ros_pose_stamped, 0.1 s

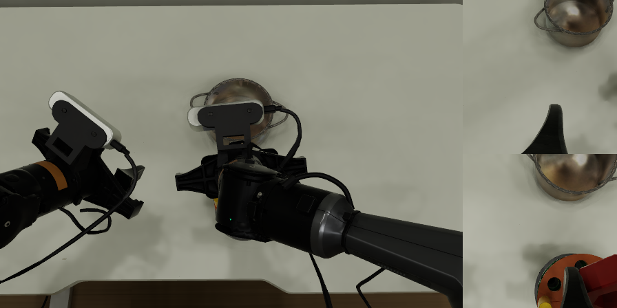R 251 -7 223, 48 4 -88, 15 -99 4, 46. L 244 156 247, 53 -39 -75, -59 -81 0, 58. Camera 6 -3 885, 37 1 -93, 3 -100 0
right_pose: {position: {x: 0.2507, y: -0.0068, z: 0.2230}, orientation: {x: 0.965, y: 0.080, z: 0.250, w: 0.002}}
right_gripper: {position: 0.0457}
left_pose: {position: {x: 0.2442, y: 0.1563, z: 0.2471}, orientation: {x: 0.890, y: -0.290, z: 0.336, w: 0.110}}
left_gripper: {position: 0.0575}

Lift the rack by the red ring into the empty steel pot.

right_pose: {position: {x: 0.2583, y: -0.0004, z: 0.2446}, orientation: {x: 0.959, y: 0.082, z: 0.271, w: -0.020}}
right_gripper: {position: 0.0349}
left_pose: {position: {x: 0.2442, y: 0.1563, z: 0.2470}, orientation: {x: 0.890, y: -0.290, z: 0.335, w: 0.110}}
left_gripper: {position: 0.0585}
